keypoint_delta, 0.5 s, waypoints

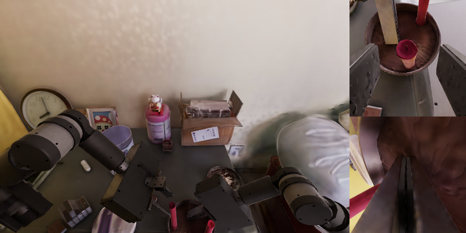R 55 527 222, -74 67 2, 64 71 -29, 0. L -22 418 206, 59 80 -10, -17 0 -99, 42. Base. Camera 583, 0 56 83, 100 0 0

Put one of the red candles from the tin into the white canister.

R499502500500500499500500499 L504507499501499505500499496 B500500500
